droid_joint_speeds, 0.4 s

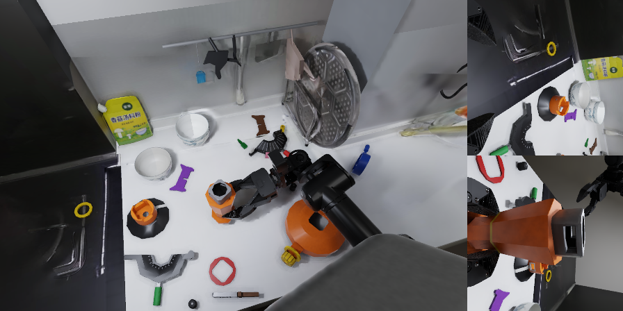R joints -25 -15 22 -79 -4 4 82, 433 37 72, -13 95 -30, 99 15 3, 46. L joints 33 8 60 -141 1 45 -76, 270 442 124, 75 -30 -58, -38 -92 -1, 92. Camera 143 81 766, 54 -15 -83, -26 -97 0

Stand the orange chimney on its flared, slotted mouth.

[0.05, 0.02, -0.06, -0.01, -0.02, 0.03, 0.02, 1.00, 0.00, 0.00, 0.00, 0.00, 0.00, 0.00, 0.00, 0.00]
